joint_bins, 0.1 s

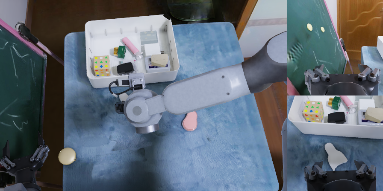R joints -154 -55 94 103 145 7 60, 521 -133 58, 44 -11 -89, -24 -97 -1, 83. L joints 77 -74 -30 -115 -14 25 -1, 535 219 132, 94 -13 -30, -14 -99 0, 90. Camera 127 22 1016, 39 -19 -90, -44 -90 0

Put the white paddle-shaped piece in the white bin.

130 127 123 128 130 131 125 237 128 128 128 128 128 128 128 255
